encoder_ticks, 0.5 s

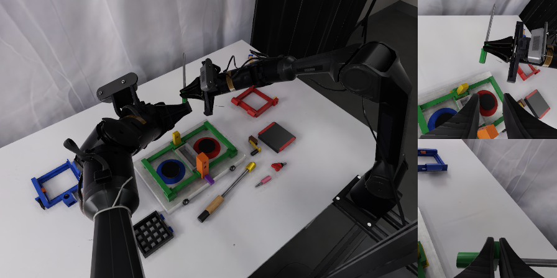R joints 5 116 -75 -77 -33 40, 503 -67 161, 63 67 -40, 78 -54 32, 5. L joints -22 82 -68 -44 37 26, 364 77 283, 55 -60 -58, -46 -79 40, 23. Camera 0 227 697, 49 -37 -79, -60 -80 0
2109,3370,1194,1170,1677,2501,5,1802,2984,1270,1547,2467,2339,23

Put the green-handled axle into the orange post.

2167,3261,1300,1167,1625,2363,0,1791,3059,1197,1442,2496,2402,22
